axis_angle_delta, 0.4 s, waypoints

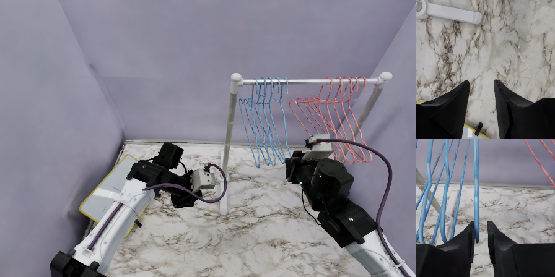R 379 -192 367, 98 6 -17, 6 -100 -1, 18. L 308 121 234, 17 -62 -77, -98 -17 -7, 36. Camera -47 62 896, 69 1 -72, 3 -100 1

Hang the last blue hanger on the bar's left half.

right position: -5.5 -0.2 -0.3; rotation: -0.23 0.77 0.60 0.7; gripper: 1.8
left position: 0.0 0.0 0.0; rotation: -0.26 -0.96 -0.04 0.1; gripper: 3.6
